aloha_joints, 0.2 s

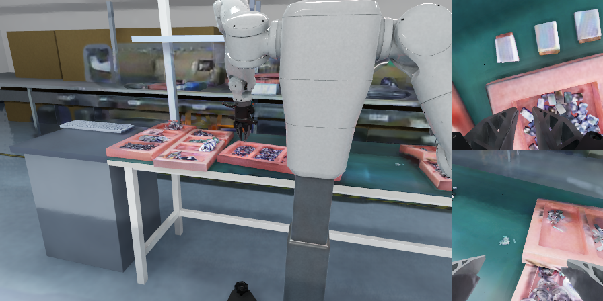R joints -111 -67 138 -113 -3 38 69, 356 -418 166, 74 28 -61, 36 -93 0, 79. L joints 155 67 -93 -79 -131 24 -11, 469 326 57, 12 0 -99, -38 -92 -5, 13. Camera -859 0 464, 91 28 -32, 29 -96 0
[2.709, 1.173, -1.628, -1.386, -2.282, 0.422, -0.195, 0.17, -1.942, -1.161, 2.405, -1.968, -0.047, 0.665, 1.207, 1.00]

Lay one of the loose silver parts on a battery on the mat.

[2.592, 1.166, -1.553, -1.628, -2.209, 0.362, -0.157, 0.16, -1.942, -1.161, 2.405, -1.968, -0.047, 0.665, 1.207, 1.00]
